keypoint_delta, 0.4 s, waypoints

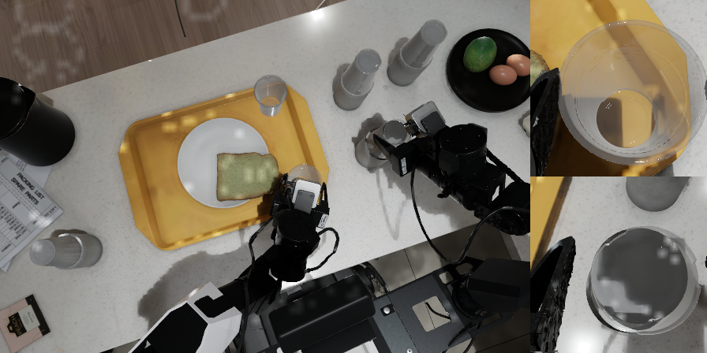R 237 695 203, -39 63 67, 86 0 50, 64. L 76 758 118, 20 52 83, 97 0 -24, 69. Camera 865, 0 99 17, 100 0 0

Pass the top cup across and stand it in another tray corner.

R501511501510501504495501494 L498510501515502496481503502
